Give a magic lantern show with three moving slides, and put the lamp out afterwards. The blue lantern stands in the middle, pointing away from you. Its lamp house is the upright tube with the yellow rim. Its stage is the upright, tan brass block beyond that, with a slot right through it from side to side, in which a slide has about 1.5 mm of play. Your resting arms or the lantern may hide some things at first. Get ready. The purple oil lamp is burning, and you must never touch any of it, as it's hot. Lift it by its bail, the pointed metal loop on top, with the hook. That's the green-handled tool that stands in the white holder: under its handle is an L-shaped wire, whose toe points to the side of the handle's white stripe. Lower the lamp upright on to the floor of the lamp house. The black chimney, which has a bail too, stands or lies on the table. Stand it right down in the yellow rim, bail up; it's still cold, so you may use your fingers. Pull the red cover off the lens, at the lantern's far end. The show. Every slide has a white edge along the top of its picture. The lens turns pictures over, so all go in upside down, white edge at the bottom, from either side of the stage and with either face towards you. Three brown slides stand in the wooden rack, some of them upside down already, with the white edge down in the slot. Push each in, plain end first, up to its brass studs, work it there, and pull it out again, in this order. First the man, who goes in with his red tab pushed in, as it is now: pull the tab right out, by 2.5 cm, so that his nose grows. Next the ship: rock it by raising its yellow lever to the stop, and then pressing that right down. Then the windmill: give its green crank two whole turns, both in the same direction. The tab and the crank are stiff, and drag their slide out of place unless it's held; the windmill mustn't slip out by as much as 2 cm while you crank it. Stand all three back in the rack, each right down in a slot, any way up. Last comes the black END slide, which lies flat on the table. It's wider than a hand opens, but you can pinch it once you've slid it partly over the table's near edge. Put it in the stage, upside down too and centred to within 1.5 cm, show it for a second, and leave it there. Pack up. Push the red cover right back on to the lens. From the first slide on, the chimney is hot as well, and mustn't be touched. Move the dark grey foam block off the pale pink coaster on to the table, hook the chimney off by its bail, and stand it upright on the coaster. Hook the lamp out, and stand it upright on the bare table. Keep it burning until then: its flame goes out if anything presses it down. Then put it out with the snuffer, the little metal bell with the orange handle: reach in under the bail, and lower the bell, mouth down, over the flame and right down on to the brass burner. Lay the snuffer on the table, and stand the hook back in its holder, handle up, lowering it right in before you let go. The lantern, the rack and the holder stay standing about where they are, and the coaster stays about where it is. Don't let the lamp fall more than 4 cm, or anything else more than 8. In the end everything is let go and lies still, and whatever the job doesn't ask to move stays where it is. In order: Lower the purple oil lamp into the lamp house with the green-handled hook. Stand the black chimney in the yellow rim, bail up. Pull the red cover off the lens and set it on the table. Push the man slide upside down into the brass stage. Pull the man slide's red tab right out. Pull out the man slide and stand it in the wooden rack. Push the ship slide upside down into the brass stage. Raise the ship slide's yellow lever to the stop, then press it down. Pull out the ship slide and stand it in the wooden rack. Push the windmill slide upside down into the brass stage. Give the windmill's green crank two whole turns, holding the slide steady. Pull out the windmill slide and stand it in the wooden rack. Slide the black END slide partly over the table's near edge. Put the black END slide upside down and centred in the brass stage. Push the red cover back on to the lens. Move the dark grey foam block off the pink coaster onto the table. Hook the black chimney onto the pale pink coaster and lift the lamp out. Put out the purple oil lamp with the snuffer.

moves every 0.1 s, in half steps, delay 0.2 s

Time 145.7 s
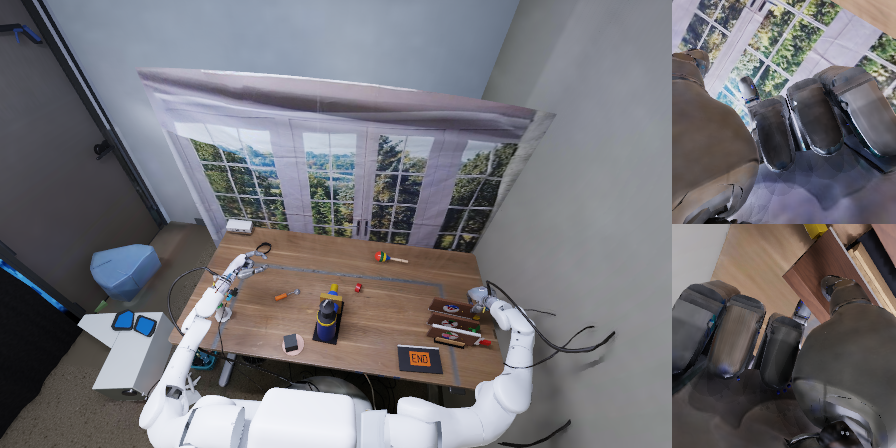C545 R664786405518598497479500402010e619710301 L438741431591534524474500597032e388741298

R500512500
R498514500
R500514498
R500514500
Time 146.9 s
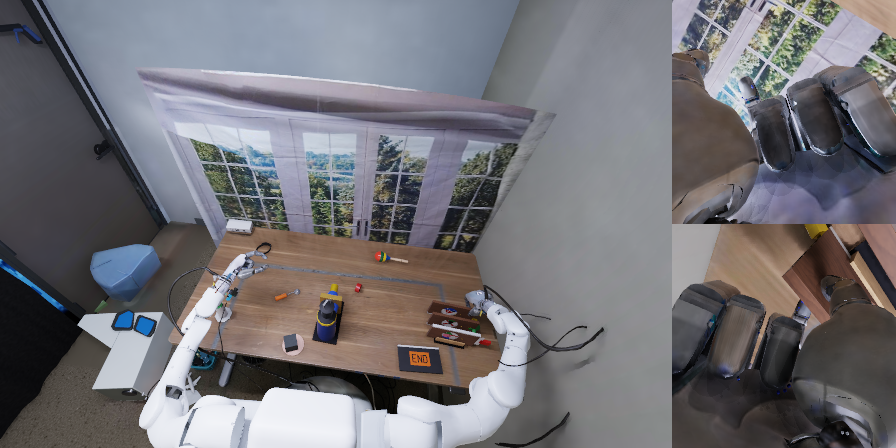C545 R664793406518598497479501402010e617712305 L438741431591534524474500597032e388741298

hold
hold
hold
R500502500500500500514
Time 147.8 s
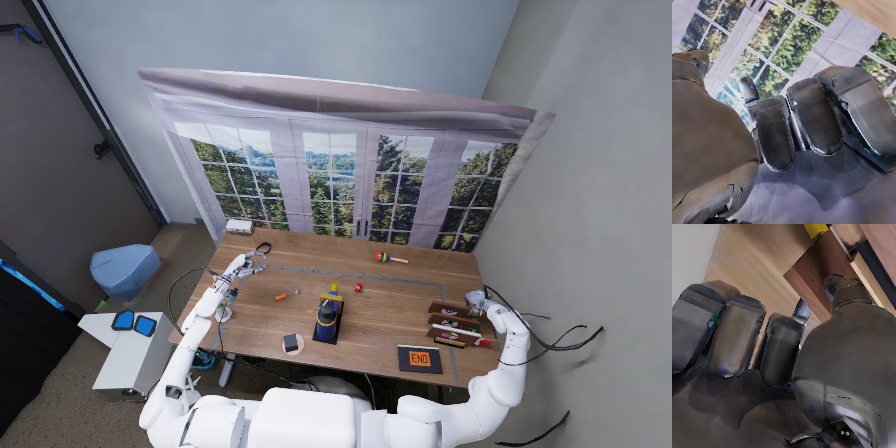C545 R664793406518598497479500402014e617712305 L438741431591534524474500597032e388741298

R500500500500500500515
R500500500500500500515
R500500500500500500508
hold
hold
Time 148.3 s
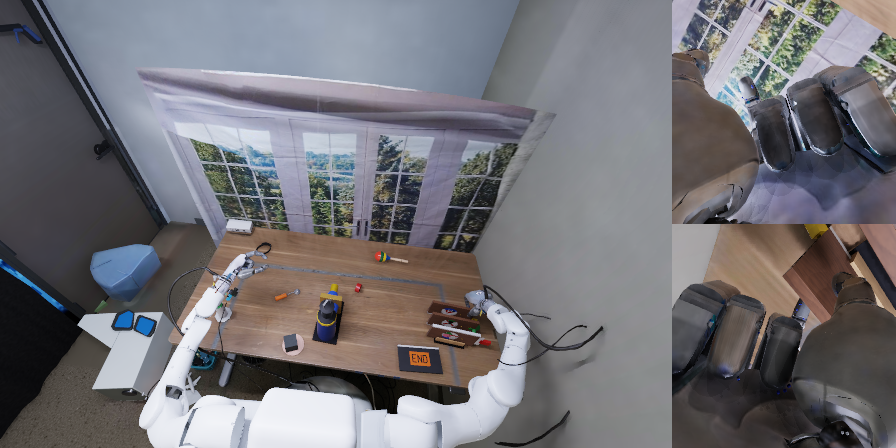C545 R664793406518598497479500402026e617712305 L438741431591534524474500597032e388741298

hold
R498490500
R496480500
R496452498
R492432497
R488436483503500506500
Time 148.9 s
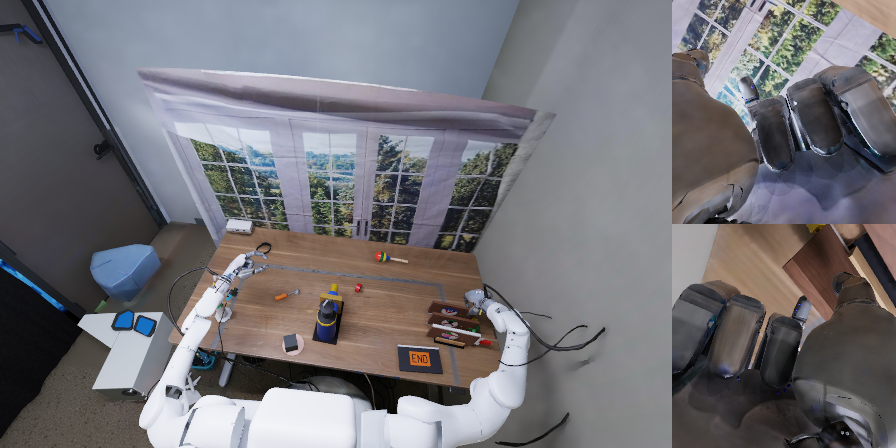C545 R663791406517598496479500402026e618711303 L438741431591534524474500597032e388741298

R487456465503500512500
R490484441500502518500
R489500429502502522500
R494518438501502516500e502512460
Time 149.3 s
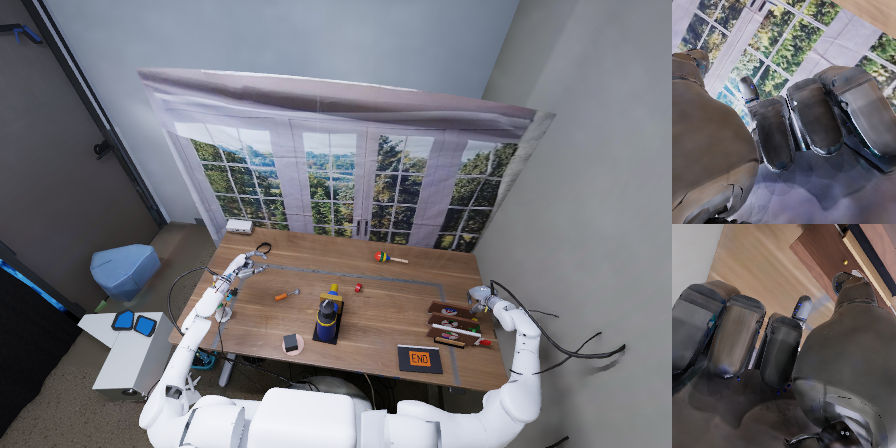C545 R660779402511599499479501402026e621707295 L438741431591534524474500597032e388741298

R500528452499502510500e498526474
R496516478501502508500
R505500493
hold
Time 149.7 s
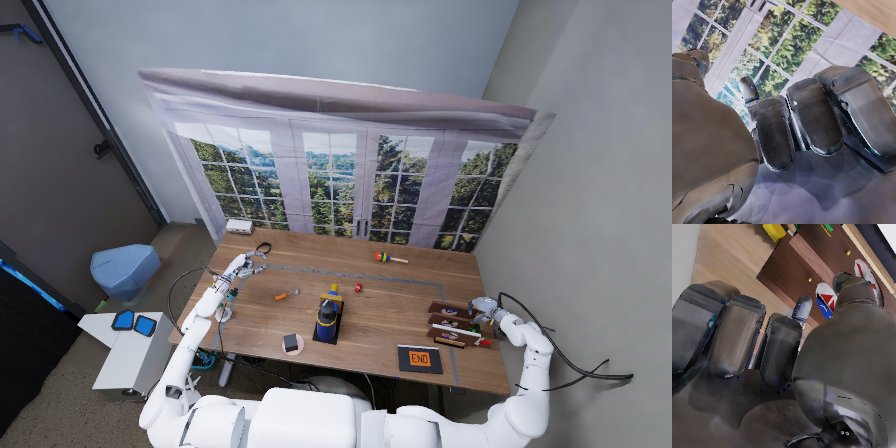C545 R658782392500600500478500402026e622708288 L438741431591534524474500597032e388741298

hold
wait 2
R500524500
R498550500
R498562498
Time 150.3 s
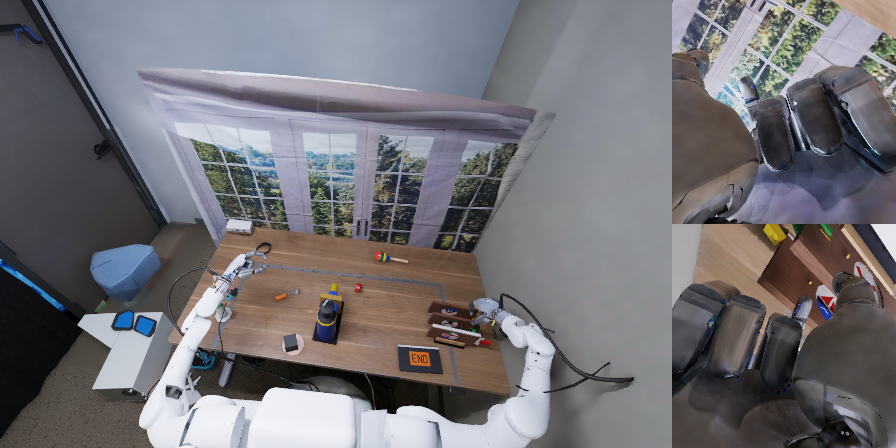C545 R659783392500600500477500403026e622709288 L438741431591534524474500597032e388741298

R500554500
R502526502502500500472
R500506502500500500472
R502498500500500500493
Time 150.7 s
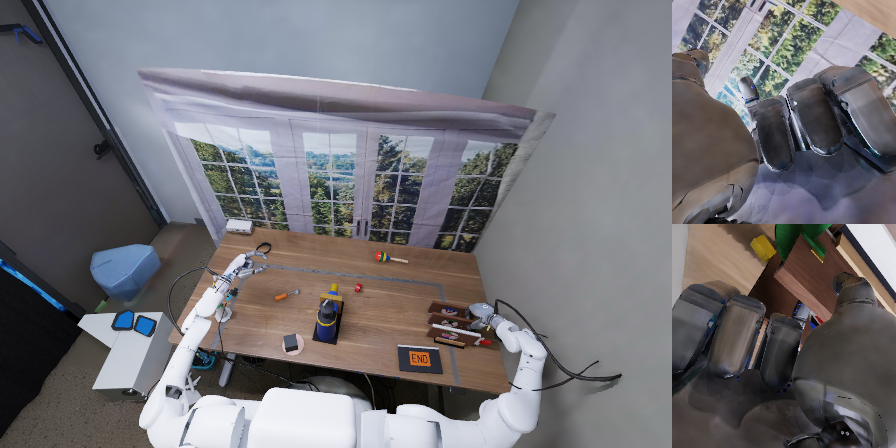C545 R659793391500600500478500403018e620713291 L438741431591534524474500597032e388741298

R502498500500500500493
R500500500500500500493
R500478500
R500456500
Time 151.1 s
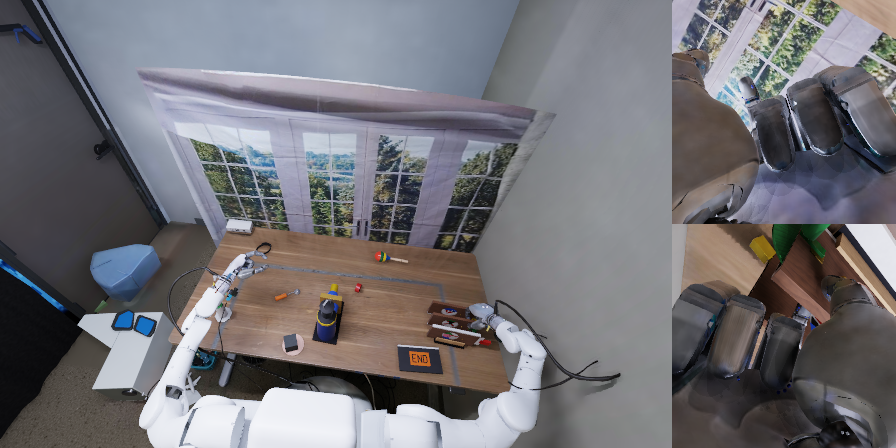C545 R659793392499600500477500403010e620713292 L438741431591534524474500597032e388741298

R504440500
R504442500
R502466498e501500488
R502488500e497510494
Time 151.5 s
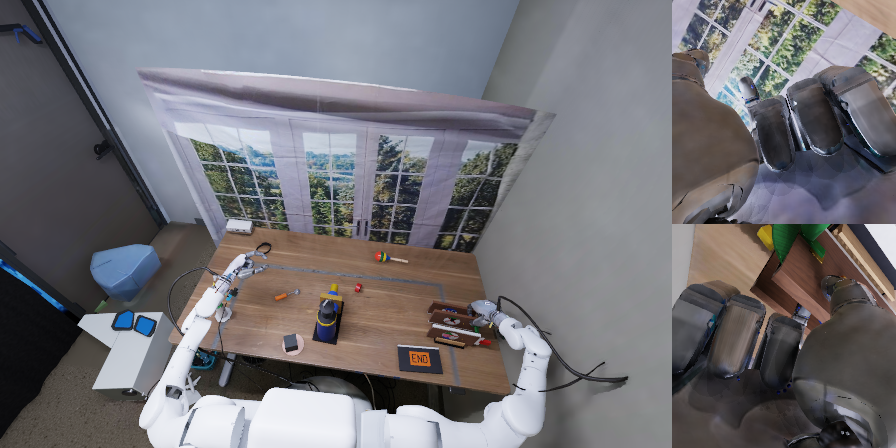C545 R659785392499600500478500403010e621711289 L438741431591534524474500597032e388741298

hold
R502494502
R502496502
R502496502
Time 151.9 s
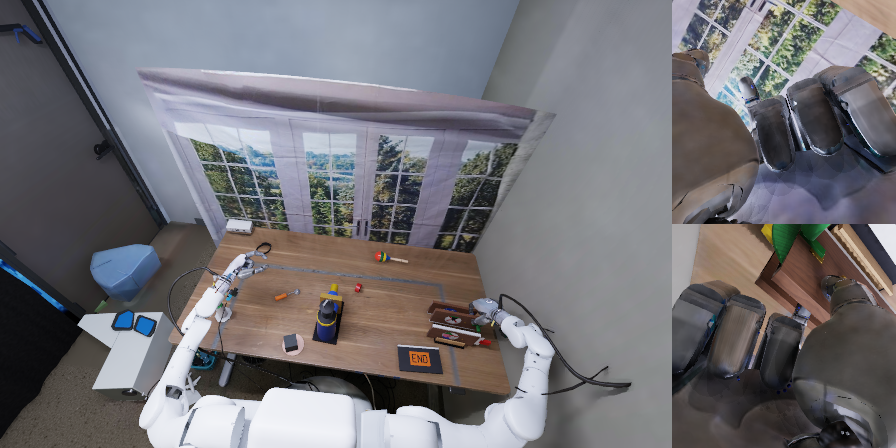C545 R659783391499600500478500403010e621711288 L438741431591534524474500597032e388741298

hold
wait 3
R485492507 L518514494500506504500
R467486513 L533530489499510508500
R434472526498500502493 L564556480499518514500
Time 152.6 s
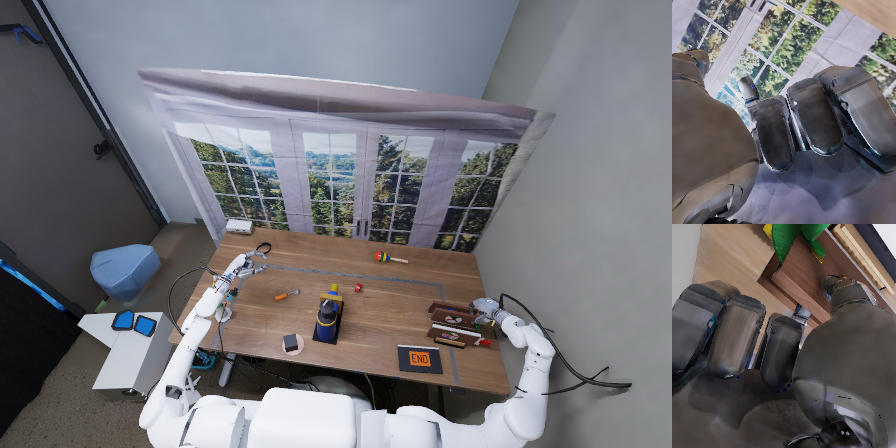C545 R658782392499600500477500403010e621711287 L439742431591534524475500597032e389741298

R409464535496500504493e498516474 L588574474500524520500
R387462537496498504493e494526476 L602584470498528520500
R383462535 L604584470498530520500
R378468525500498504493 L604582472500530520500
